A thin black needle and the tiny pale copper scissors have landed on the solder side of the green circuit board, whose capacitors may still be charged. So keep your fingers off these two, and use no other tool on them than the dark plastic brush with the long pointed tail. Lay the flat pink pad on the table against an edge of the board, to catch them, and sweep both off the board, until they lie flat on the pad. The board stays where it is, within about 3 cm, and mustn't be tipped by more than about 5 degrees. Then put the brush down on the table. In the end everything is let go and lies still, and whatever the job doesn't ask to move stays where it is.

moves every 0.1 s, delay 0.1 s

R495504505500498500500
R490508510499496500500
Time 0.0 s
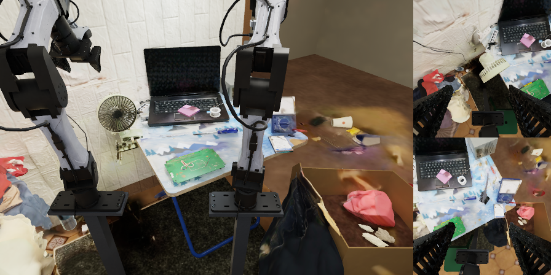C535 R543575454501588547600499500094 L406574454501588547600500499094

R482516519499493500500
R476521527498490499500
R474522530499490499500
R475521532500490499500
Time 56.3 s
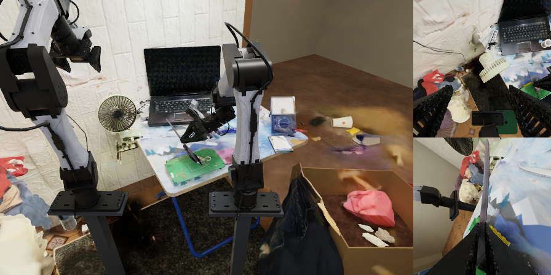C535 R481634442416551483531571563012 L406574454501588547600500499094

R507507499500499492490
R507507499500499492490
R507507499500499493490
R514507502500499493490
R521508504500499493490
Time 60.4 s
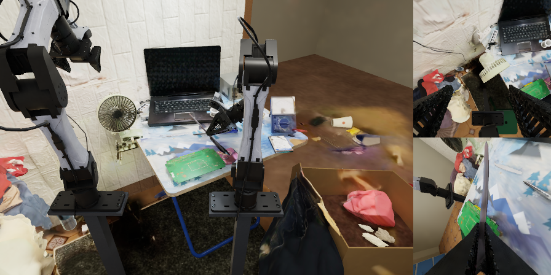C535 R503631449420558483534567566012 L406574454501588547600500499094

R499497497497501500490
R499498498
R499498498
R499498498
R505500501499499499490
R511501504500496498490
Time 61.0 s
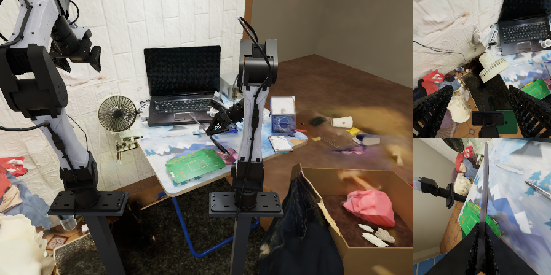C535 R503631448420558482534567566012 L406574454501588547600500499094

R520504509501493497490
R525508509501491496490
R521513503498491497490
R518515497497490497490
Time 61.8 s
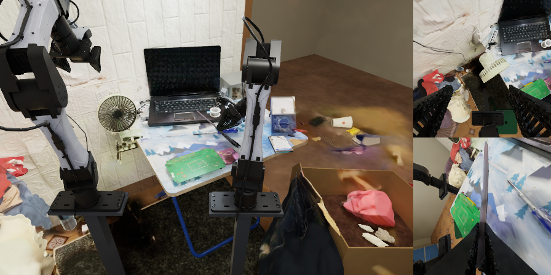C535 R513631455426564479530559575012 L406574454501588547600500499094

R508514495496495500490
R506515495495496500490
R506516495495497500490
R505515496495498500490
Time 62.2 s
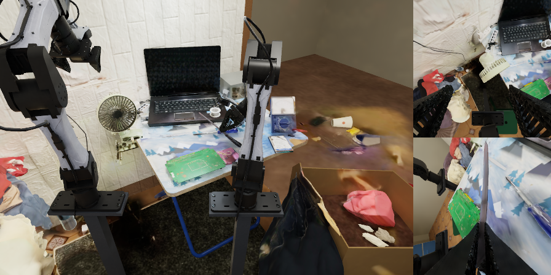C535 R516633456428565478528558577012 L406574454501588547600500499094

R504513496495498500490
R502511496495498500490
R501511496495498500490
R501510495495499501490
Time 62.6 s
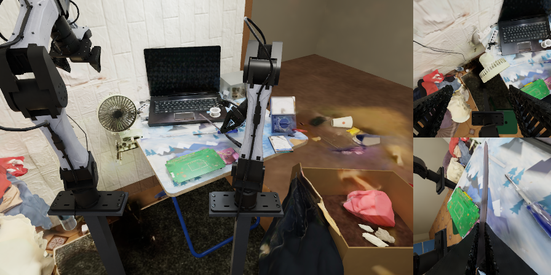C535 R517634456428566477528558577012 L406574454501588547600500499094

R501510495495499501490
R501510495495499501490
R501510495495499501490
R501510495495499501490
R501510495495499501490
R500509496495499501490
R500505497496499500490
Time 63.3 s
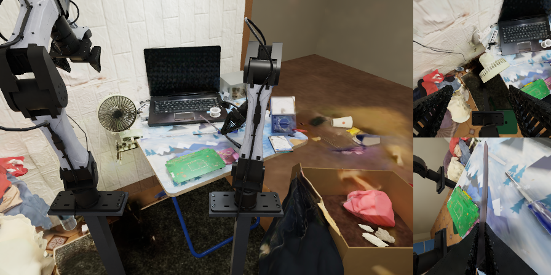C535 R517636455428565475527559576012 L406574454501588547600500499094

R500501498
R500499498
R499499498
R499499498
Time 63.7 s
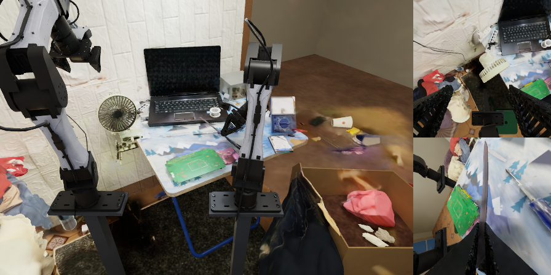C535 R517637455428564474527560575012 L406574454501588547600500499094

R499499498
R499499498
R499499498
R499499498
R499499498
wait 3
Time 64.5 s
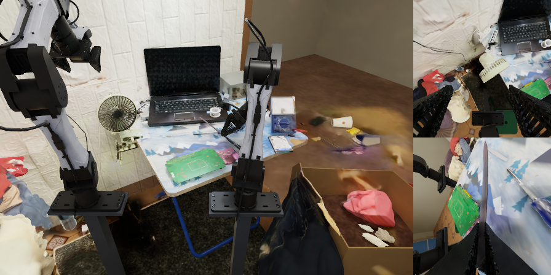C535 R517636455428564473527561574012 L406574454501588547600500499094

hold
R499503500
R499506500
R499507500
R499509500
R500510501
R500511501
R500511501
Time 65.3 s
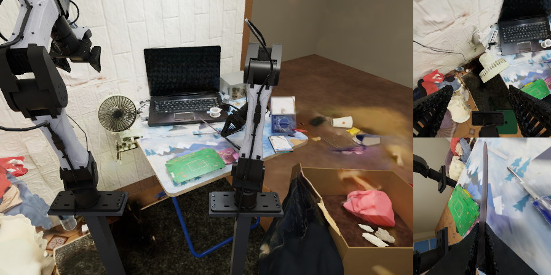C535 R517637454428563472527563573012 L406574454501588547600500499094

R500511501
R500512502
R500513502
R500514502
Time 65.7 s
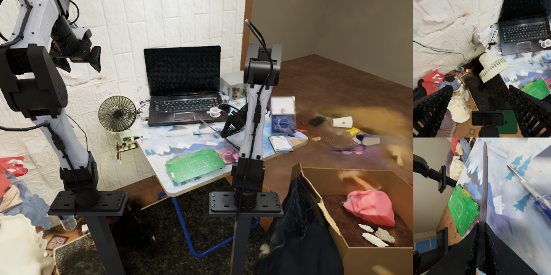C535 R517638454428563472527563573012 L406574454501588547600500499094

R500514502503500500490
R500514501503500500490
R500515501
R499515501
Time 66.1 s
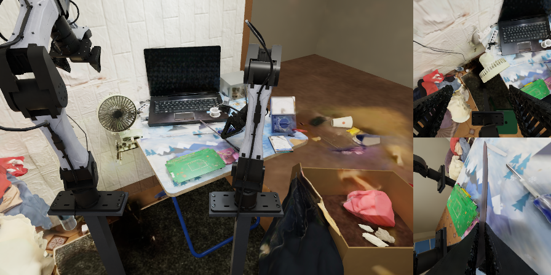C535 R517639455428563472527563573012 L406574454501588547600500499094

R499515501
R500500500500500500490
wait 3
R497499499
R494497497502500500490
R494497497
R493496496
R491495495
R490494495503501500490
R489493496504501500490
R489492499506501500490
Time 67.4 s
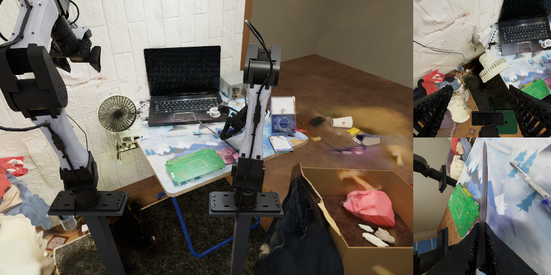C535 R516639453428562470526565572012 L406574454501588547600500499094

R491492502506501500490
R493493504507502500490
R494495505506502501490
R494495505506502501490
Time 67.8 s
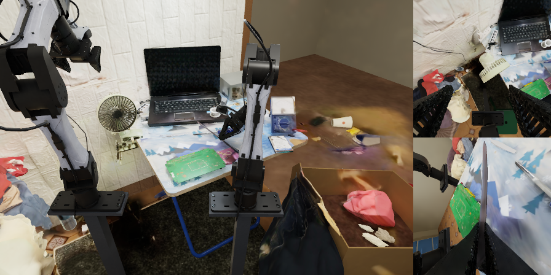C535 R515638451428562469526565572012 L406574454501588547600500499094

R494495505506502501490
R494495505506502501490
R494495505506502501490
R494495505506502501490
R494495505506502501490
R495495505505502500490
R497497505504502500490
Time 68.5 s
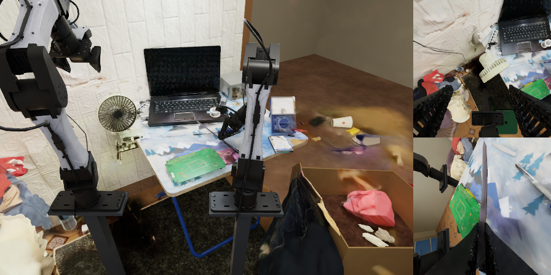C535 R514638452428563471526563573012 L406574454501588547600500499094

R498499504
R499501502
hold
hold
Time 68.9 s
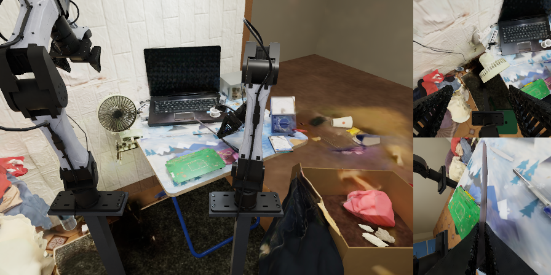C535 R514637453428564474527561575012 L406574454501588547600500499094

hold
R497500499
R495500498499500500490
R493500497
R493499498
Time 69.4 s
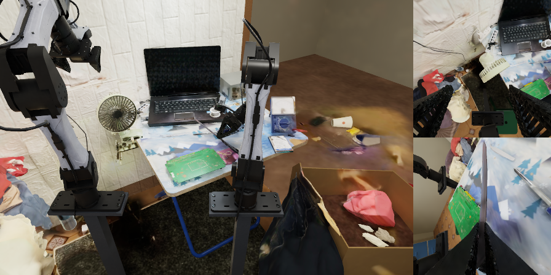C535 R513637452428564473527561574012 L406574454501588547600500499094

R493499497
R493499497
R495500499
R497500500
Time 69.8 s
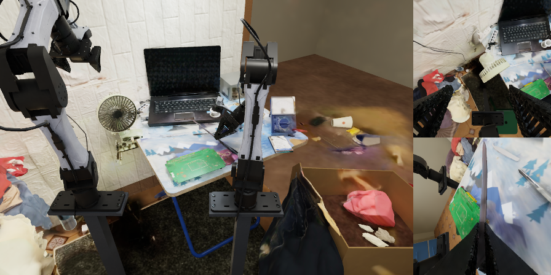C535 R510637451428564473527562574012 L406574454501588547600500499094

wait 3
R499499501
R499498500
R497498499
R496499498
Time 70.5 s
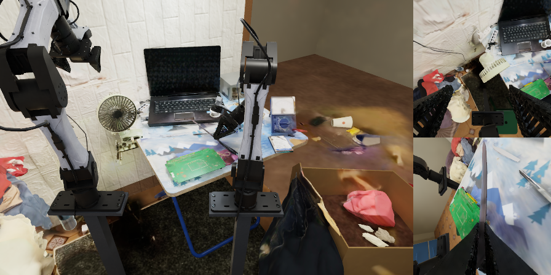C535 R510637451428564473527562574012 L406574454501588547600500499094

R496499498
R498500500
hold
hold
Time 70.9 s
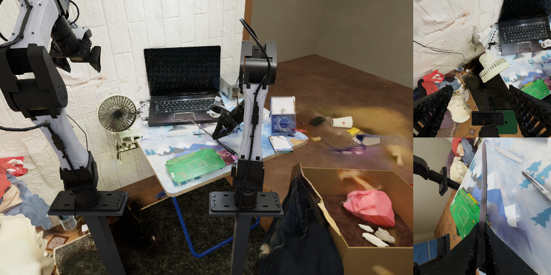C535 R509637450428564473527562574012 L406574454501588547600500499094

hold
R499500500
R497500499
R496500498
R495499497
R497499499
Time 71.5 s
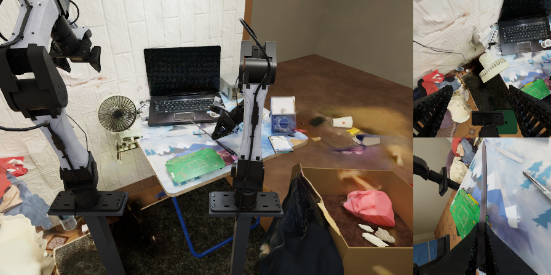C535 R508637450428564473527562574012 L406574454501588547600500499094

hold
R501496501
R502492501
R507487504503500496490
R511482507505500493490
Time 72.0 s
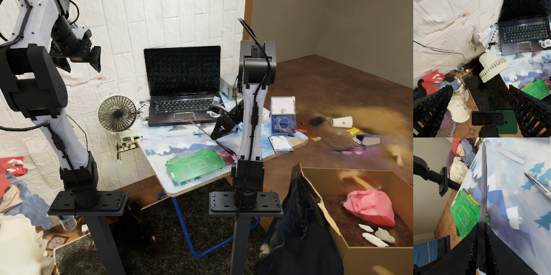C535 R508636450428564474527561574012 L406574454501588547600500499094

R515482508507501491490
R517486508507500489490
R517491505505500489490
R517495506505500489490
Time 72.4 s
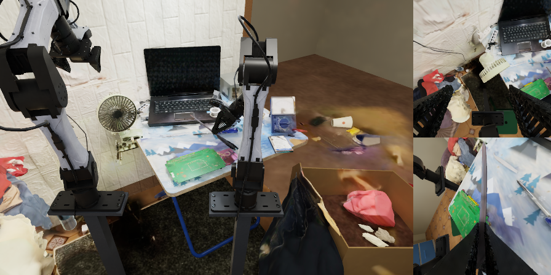C535 R509631451431569479530554579012 L406574454501588547600500499094

R516497507504500491490
R516497508505500491490
R517497510506501491490
R518496511507501490490
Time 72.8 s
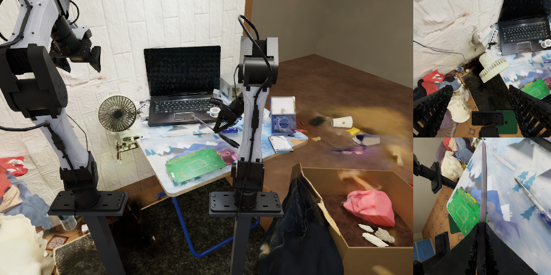C535 R511630451435573480532550580012 L406574454501588547600500499094

R516497511506501491490
R515499510505501493490
R513501510504501494490
R512501510504501495490
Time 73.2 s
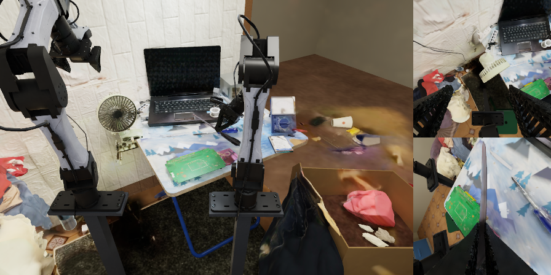C535 R512629452438576483534546582012 L406574454501588547600500499094

R512500510503501495490
R511500509503501496490
R511500509503500496490
R511500509503500496490
R511500509503501496490
R511500509503501496490
R511500509503501496490
R511500509503500496490
R511500509503500496490
R511500509503500496490
R511500509503501496490
R511500509503501496490
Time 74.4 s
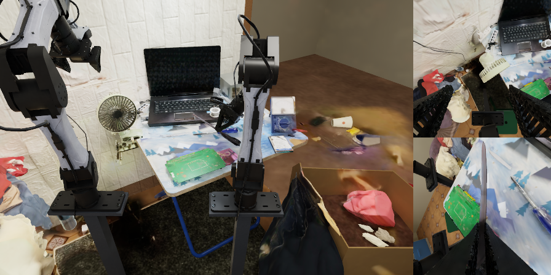C535 R512629452438577483535546582012 L406574454501588547600500499094

R509500507502501496490
R508501506502500497490
R507501506502500497490
R507500506502500497490
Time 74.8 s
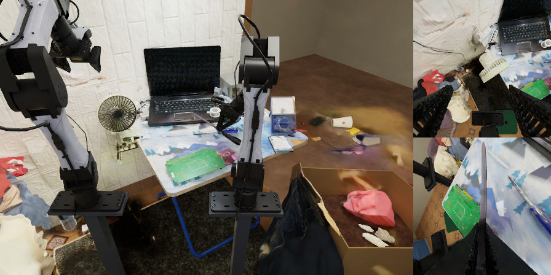C535 R513629453439578484535545582012 L406574454501588547600500499094

R507500506502500497490
R507500506502500497490
R507500506502500497490
R507501505502500497490
R506501504
R504501503
R502501502
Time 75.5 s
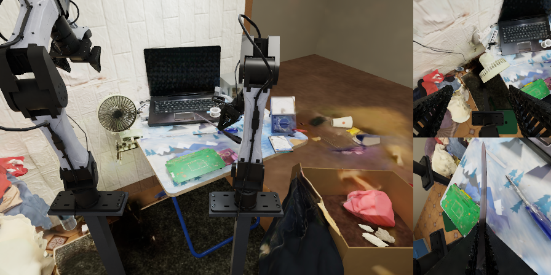C535 R514629453440579485536543583012 L406574454501588547600500499094

R502501502
R502501502
R502501502
R504501504500504498490
R506501506500507496490
R511501510500514493490
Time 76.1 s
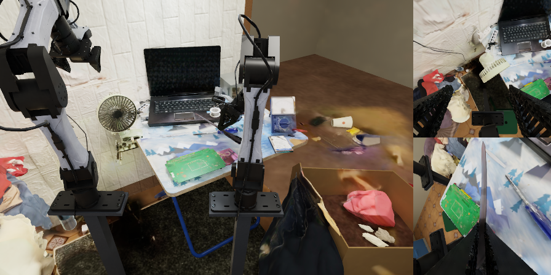C535 R515629454441579485537543582012 L406574454501588547600500499094

R514501513500519491490
R517502514499523489490
R517505512497526488490
R517508511496527488490
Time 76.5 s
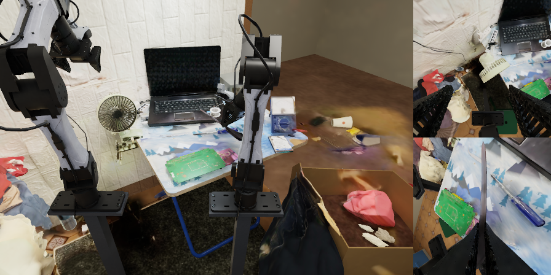C535 R518628458446584496554539575011 L406574454501588547600500499094

R518508511496527488490
R519508513497527488490
R520508513497528487490
R523510516498528487490
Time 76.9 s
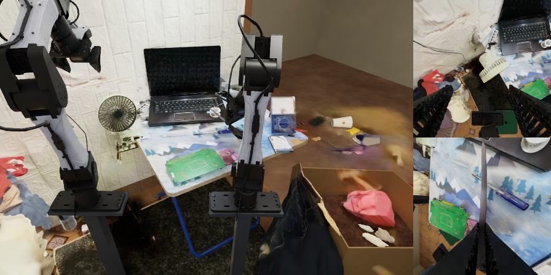C535 R523628461456590505575534558011 L406574454501588547600500499094

R526512519498528487490
R529514523498527487490
R532516525498527487490
R535517529499528486490
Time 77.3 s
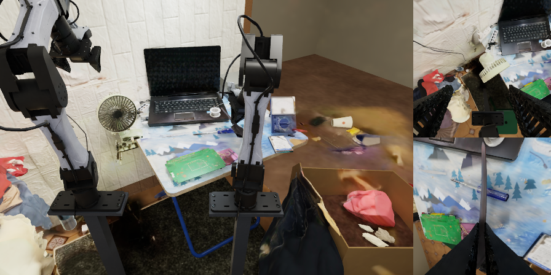C535 R529630465468594511590526536011 L406574454501588547600500499094

R537518533499528486490
R538519535499528486490
R539518535499528486490
R536524531500527486490
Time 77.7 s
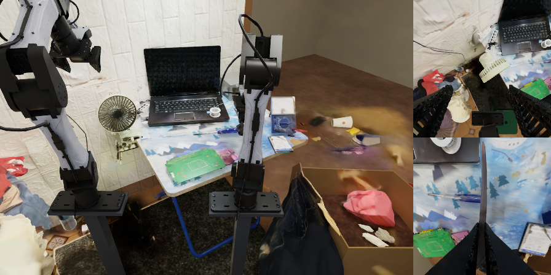C535 R537633472483597514598516512011 L406574454501588547600500499094

R532527527500524487490
R525524520500518489490
R518525516501513492490
R513523514502509493490
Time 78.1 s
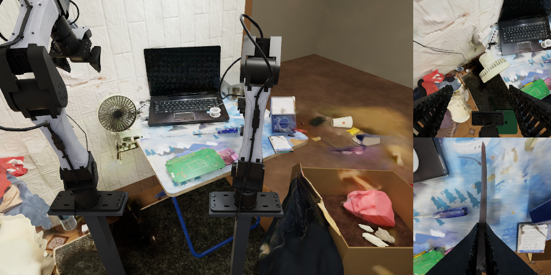C535 R544639476494599514599507491011 L406574454501588547600500499094

R510525512502506495490
R508527508501504496490
R506529504499503496490
R505528501499503496490
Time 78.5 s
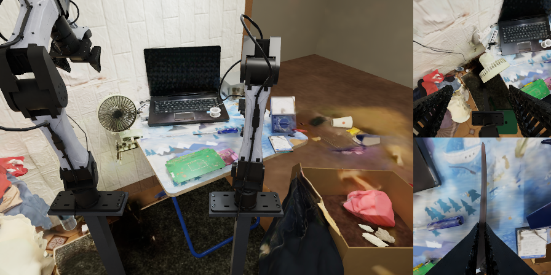C535 R545641480498599517599505486011 L406574454501588547600500499094

R505527501499502496490
R504527500499502497490
R504527501498501497490
R503525500498501497490
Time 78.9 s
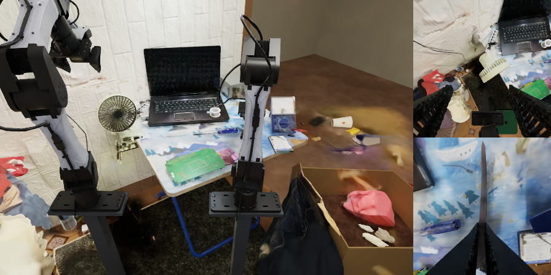C535 R546644480499598517599504485011 L406574454501588547600500499094

R503522500498501497490
R503519499498501497490
R503518499498501497490
R503518498498501497490
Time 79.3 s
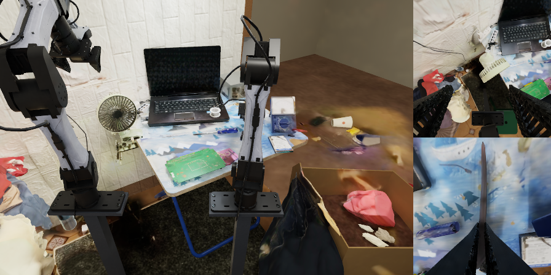C535 R546646480499598517599504485011 L406574454501588547600500499094

R503518498498501497490
R503518498498501497490
R502518498498501497490
R502518498498501497490
R503516498
R503512500
R502511500
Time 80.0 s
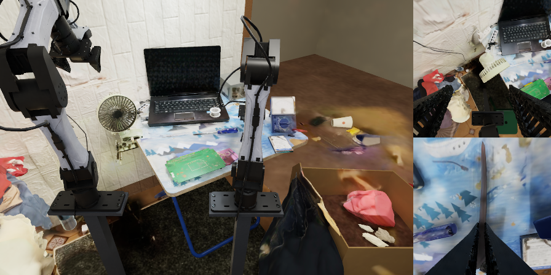C535 R547647480500599517599503484011 L406574454501588547600500499094

R502511499
R502511499
R502511499
R502511499
R502511498
R502511499
R501510498
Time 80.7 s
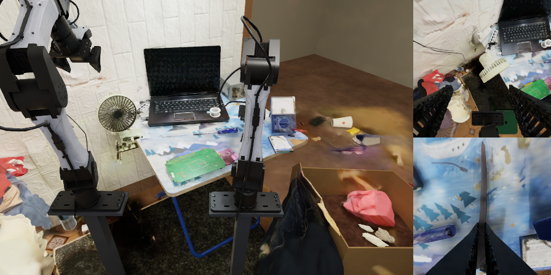C535 R547648480501599517599502484011 L406574454501588547600500499094

R501508499
R501507499
R501507499
R501507499
R501506499
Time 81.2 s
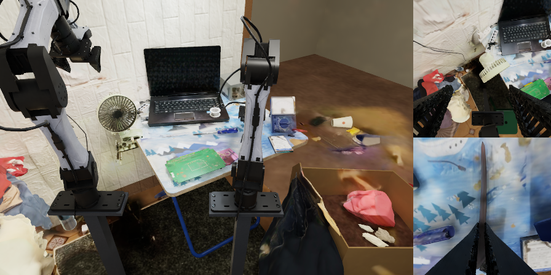C535 R547649480501599517599502484011 L406574454501588547600500499094

R500505499
R500505499
R500504499
R500504499
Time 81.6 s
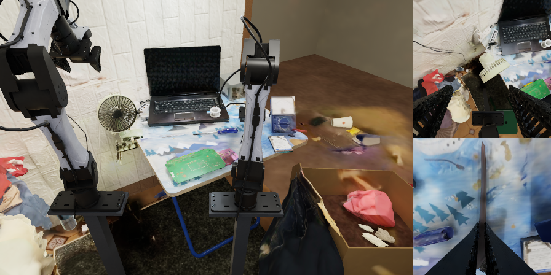C535 R547649480501599516599501483011 L406574454501588547600500499094

R500503499
R500502499499500500525
R500501500499500500525
R500496499499500500520
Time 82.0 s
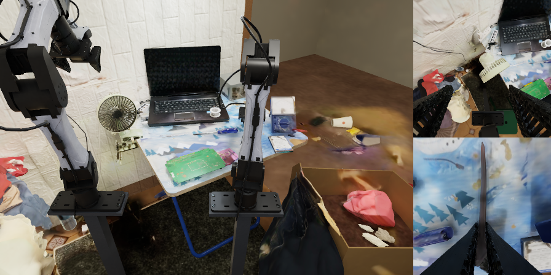C535 R547649480501599516599501483025 L406574454501588547600500499094

R500491500
R499482499
R499473500
R495465494500506500500
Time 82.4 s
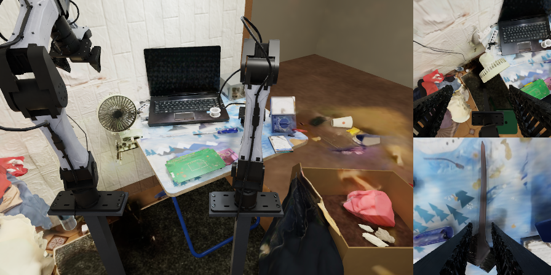C535 R547649479501599516599501483035 L406574454501588547600500499094

R491458488499512500500
R486457480499518501500
R481459476498522501500
R480466472498525501540
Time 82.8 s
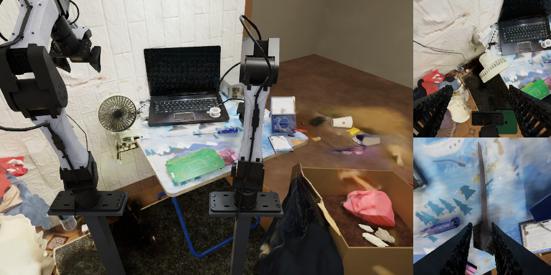C535 R545642477502599514596502473035 L406574454501588547600500499094

R481474468496525501540
R487482470495521501539
R489487471495519501519
R491489474496516500510
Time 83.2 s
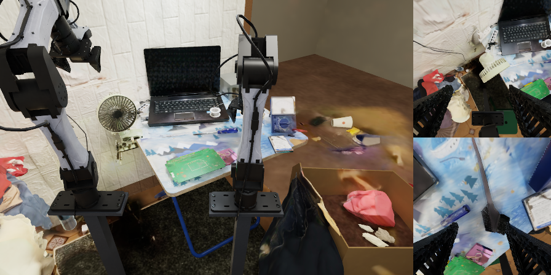C535 R540636472504599512588503453088 L406574454501588547600500499094

R490489475496514500500
R491487478497512500500
R493487481498510500500
R494488481497509500500
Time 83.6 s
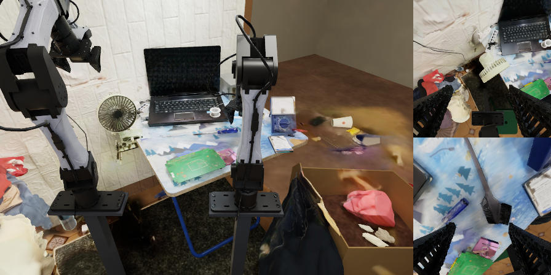C535 R537636467504599509581502441093 L406574454501588547600500499094

R494489480497508500500
R494489480497508499500
R494489481497507499500
R496489484498505499500
